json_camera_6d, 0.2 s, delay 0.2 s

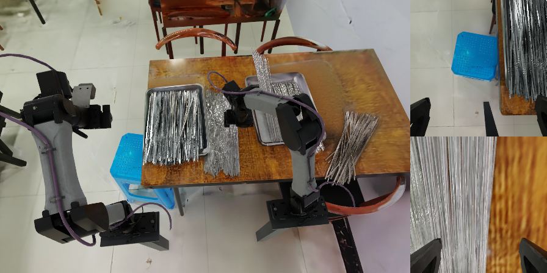R 137 -49 1061, 0 36 93, 100 -1 0, 66. L -343 -54 760, -1 -1 100, 100 -6 1, 90. Camera 956, -2 -48 -88
{"right": {"position": [0.137, -0.049, 1.061], "rotation": [-0.006, -0.933, 0.359, 1.000, -0.008, -0.002], "gripper": 0.066}, "left": {"position": [-0.343, -0.054, 0.760], "rotation": [-0.059, -0.998, -0.006, 0.998, -0.059, 0.006], "gripper": 0.090}}

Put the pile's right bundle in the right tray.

{"right": {"position": [0.138, -0.046, 1.063], "rotation": [-0.005, -0.934, 0.356, 1.000, -0.010, -0.013], "gripper": 0.066}, "left": {"position": [-0.343, -0.054, 0.760], "rotation": [-0.058, -0.998, -0.006, 0.998, -0.058, 0.005], "gripper": 0.090}}
